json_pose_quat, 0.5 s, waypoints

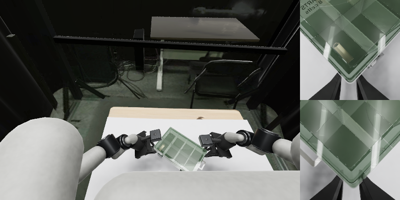R 344 -197 52, -3 45 -89, 100 8 1, 21. L 367 33 42, 8 -67 -74, -100 -10 -1, 21. Base. Camera 63 58 685, 69 -1 -72, -1 -100 1
{"right": {"position": [0.344, -0.197, 0.052], "rotation": [0.168, -0.660, -0.714, -0.162], "gripper": 0.021}, "left": {"position": [0.367, 0.033, 0.042], "rotation": [0.237, 0.689, -0.629, 0.271], "gripper": 0.021}, "base": [0.000, 0.000, 0.000]}

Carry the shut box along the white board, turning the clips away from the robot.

{"right": {"position": [0.298, -0.149, 0.050], "rotation": [0.141, -0.773, -0.591, -0.184], "gripper": 0.020}, "left": {"position": [0.396, 0.061, 0.043], "rotation": [0.287, 0.573, -0.734, 0.224], "gripper": 0.020}, "base": [0.000, 0.000, -0.001]}
